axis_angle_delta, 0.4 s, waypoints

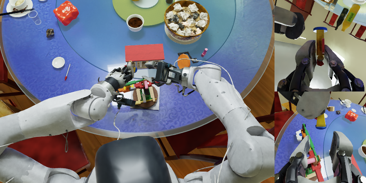R 441 -43 362, 24 95 -21, 94 -18 27, 40. L 447 18 386, 78 -50 -39, 32 84 -44, 14. Camera 58 -22 1139, 36 1 -93, 1 -100 -1

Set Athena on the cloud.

right position: -0.4 -1.9 0.4; rotation: 0.64 -0.05 -0.77 0.2; gripper: 4.0
left position: 0.0 0.0 0.0; rotation: -0.25 -0.96 0.15 0.1; gripper: 0.0
